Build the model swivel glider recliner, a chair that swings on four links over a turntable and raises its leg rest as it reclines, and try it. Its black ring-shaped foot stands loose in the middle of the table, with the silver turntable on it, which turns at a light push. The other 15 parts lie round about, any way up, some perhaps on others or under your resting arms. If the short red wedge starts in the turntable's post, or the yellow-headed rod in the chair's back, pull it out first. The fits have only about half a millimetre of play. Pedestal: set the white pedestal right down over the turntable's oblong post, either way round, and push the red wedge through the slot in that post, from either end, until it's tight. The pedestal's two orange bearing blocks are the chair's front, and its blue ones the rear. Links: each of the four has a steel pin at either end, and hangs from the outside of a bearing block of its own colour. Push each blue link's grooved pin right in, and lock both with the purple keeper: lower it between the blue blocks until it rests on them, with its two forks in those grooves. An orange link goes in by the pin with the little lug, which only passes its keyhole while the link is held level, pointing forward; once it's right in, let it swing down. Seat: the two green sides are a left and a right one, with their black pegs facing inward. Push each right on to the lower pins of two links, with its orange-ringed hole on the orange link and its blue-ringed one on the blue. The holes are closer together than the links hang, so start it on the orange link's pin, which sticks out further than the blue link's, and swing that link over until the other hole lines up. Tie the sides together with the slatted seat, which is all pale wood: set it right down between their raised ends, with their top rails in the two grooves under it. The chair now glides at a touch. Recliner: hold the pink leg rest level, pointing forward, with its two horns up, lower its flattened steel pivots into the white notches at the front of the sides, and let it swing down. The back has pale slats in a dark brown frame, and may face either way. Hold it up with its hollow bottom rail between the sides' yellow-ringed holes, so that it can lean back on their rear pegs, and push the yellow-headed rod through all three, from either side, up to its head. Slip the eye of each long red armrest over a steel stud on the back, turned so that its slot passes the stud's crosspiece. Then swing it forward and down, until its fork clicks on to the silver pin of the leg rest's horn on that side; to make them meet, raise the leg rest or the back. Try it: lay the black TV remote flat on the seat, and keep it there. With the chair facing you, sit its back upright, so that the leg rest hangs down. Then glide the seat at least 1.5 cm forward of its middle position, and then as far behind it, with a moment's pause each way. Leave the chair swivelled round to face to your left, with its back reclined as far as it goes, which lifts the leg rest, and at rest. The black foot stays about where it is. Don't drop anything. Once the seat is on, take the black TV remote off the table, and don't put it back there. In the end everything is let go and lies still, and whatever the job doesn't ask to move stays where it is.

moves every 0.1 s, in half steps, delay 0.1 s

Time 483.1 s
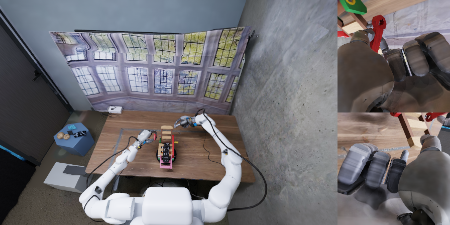C549 R514759432428554456499435424034e594710339 L473771416552575542499452588013e387742291

R492518497494500497500
R492516499
R492512499496500500500
R494512499
R496508500
